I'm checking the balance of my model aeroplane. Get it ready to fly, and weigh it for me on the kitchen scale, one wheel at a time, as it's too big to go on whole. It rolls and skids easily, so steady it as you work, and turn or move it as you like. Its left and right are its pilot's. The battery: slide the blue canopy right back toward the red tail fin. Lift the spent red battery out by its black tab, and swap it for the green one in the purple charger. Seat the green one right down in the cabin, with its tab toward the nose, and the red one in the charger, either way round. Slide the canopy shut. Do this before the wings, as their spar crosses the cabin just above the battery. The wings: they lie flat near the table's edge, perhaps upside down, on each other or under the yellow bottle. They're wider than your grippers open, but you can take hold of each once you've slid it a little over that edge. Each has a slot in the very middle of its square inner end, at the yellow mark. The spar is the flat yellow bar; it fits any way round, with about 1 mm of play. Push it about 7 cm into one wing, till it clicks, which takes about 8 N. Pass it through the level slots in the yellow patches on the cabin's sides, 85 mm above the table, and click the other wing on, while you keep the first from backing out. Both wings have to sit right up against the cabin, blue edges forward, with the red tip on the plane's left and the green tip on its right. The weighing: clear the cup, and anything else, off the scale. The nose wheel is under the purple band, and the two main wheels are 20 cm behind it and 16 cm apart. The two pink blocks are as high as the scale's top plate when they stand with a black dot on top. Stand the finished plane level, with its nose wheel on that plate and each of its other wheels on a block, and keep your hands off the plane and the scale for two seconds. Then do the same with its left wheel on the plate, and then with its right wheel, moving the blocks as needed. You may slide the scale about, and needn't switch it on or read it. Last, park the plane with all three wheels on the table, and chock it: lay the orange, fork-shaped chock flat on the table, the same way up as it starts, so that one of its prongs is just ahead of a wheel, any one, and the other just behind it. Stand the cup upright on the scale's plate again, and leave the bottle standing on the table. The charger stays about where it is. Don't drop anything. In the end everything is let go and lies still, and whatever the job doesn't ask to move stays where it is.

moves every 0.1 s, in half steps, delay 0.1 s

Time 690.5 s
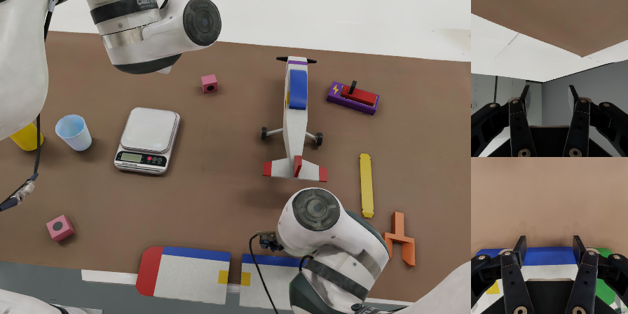C561 R532706300502600509599499489060e601575226 L451638407452558566418495443051e410578270

R588444521502518502500 L660512395469528520500
R620456525502530502500 L643512377468532525500
R647462529502546502500 L619512358468534529500
R661462534504558502500 L602512344468536531500
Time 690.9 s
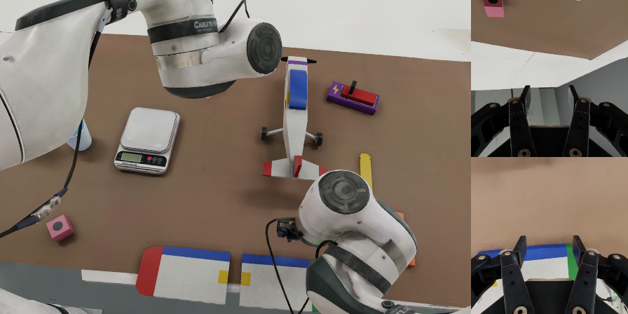C561 R546698303503600508597499476060e608577215 L474640389454561565412479457051e414578269

R665460533504564502500 L583512329471538534500
R665458533506566500500 L566512318473540538500
R651462530506554500500 L547516310477542542500
R639466529506544498500 L535518307479542544500
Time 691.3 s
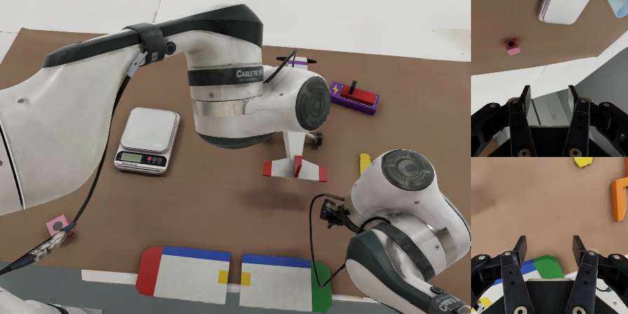C561 R568693307503600506585501447060e610582203 L488642364456562565411460478051e414577262

R612474523506528496500 L523522306483544545500
R592480521506518494500 L515524304486544547500
R566488517505508492500 L505530305490546551500
R547492512503502492500 L499532307492546553500
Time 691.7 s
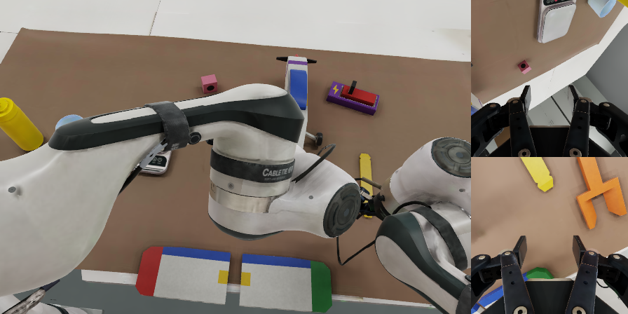C561 R579690310502600506577503436060e609585197 L494646334457556571420440499051e412577253

R535494511503498490500 L489538310496548552500
R531496510503498490500 L484544313500550554500
R531494512505496490500 L474552317504552554500
R531494512505498490500 L468556320510552555500
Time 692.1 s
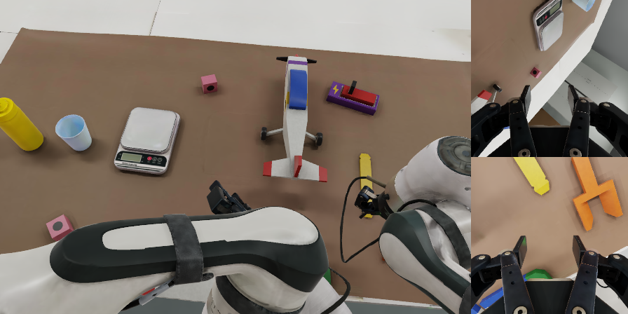C561 R581690310503600506577502436060e609585196 L494653305463544582440421516051e409577245

R525494510503498492500 L459568327516552555500
R517496507 L453576335520554555500
R508498503 L448600352524554552500
R502498502 L449618365526556550500
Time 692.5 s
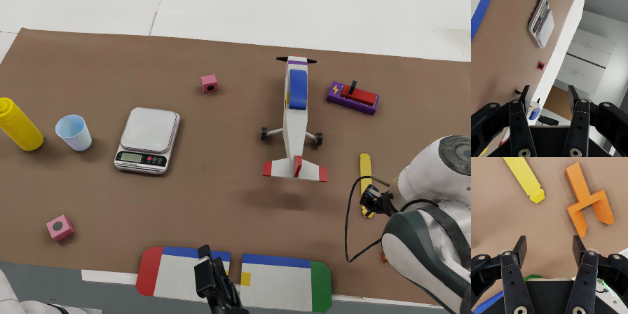C561 R584689311506600507577500436060e608585196 L486663279477526594468407518051e411577243

L448644396527552544500
L449672416525550540500
L448698450521540535500
L444714474518534531500
